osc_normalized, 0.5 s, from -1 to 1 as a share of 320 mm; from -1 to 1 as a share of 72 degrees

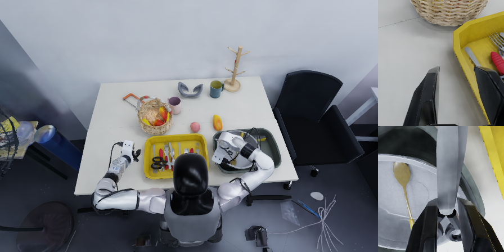R 272 -168 127, 13 -4 -99, 52 85 4, 16. L 306 272 120, 78 -25 -57, -29 -96 2, 33. Camera -191 19 1071, 55 -2 -83, -4 -100 0

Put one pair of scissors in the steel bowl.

[-0.011, -0.271, -0.106, -0.012, 0.022, -0.097, 1.00, 0.000, 0.000, 0.000, 0.000, 0.000, 0.000, 0.22]
